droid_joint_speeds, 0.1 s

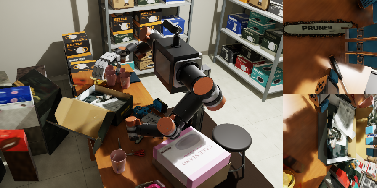R joints 119 -43 43 107 -41 0 -86, 393 -313 251, 5 15 -99, -98 -17 -7, 126, tips -101 -37 149, -153 -186 136, -124 -204 134, -97 -224 130. L joints -142 -77 -19 55 46 98 111, 220 228 34, 8 -2 -100, -36 -93 -1, 35, tips -100 66 135, -98 114 135, -70 126 131, -42 139 125. Camera 786 1472 1305, -28 -78 -56, -94 34 0

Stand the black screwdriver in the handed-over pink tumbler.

[0.00, 0.00, 0.00, 0.00, 0.00, 0.00, 0.00, 0.10, 0.000, 0.000, 0.000, 0.000, 0.000, 0.000, 0.000, 0.000, 0.000, 0.000, 0.000, 0.000, 0.00, 0.00, 0.00, 0.00, 0.00, 0.00, 0.00, 0.76, 0.000, 0.000, 0.000, 0.000, 0.000, 0.000, 0.000, 0.000, 0.000, 0.000, 0.000, 0.000]
